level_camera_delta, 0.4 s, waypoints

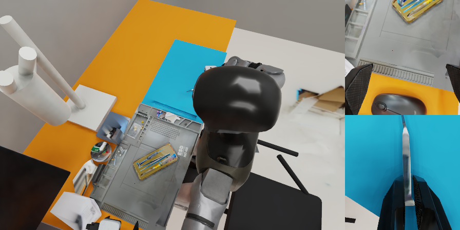R 151 734 525, -64 76 -10, -16 -1 99, 9. L -149 621 -28, 11 74 67, 99 0 -16, 81. Camera 746, -1 89 45, 100 1 0

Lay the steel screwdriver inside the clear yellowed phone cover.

R499492498500500500496 L500500500500500500501
